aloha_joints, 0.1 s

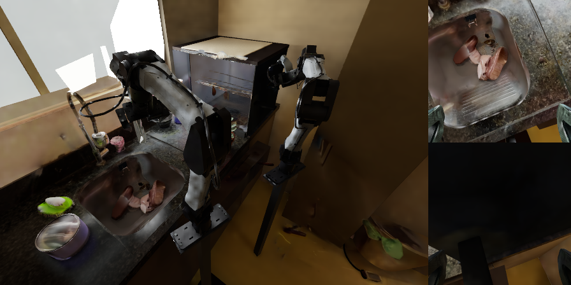R joints -51 68 74 -53 -41 -35, 273 -389 313, 83 2 -55, 2 -100 0, 98. L joints 13 77 99 -85 7 12, 273 272 319, 47 -1 -88, -2 -100 1, 98. Camera -302 393 661, 64 -45 -62, -58 -82 0
[0.225, 1.353, 1.734, -1.483, 0.119, 0.214, 1.00, -0.884, 1.193, 1.298, -0.930, -0.721, -0.614, 1.00]

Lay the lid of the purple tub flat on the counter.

[0.231, 1.328, 1.703, -1.452, 0.119, 0.156, 1.00, -0.884, 1.193, 1.298, -0.930, -0.721, -0.614, 1.00]
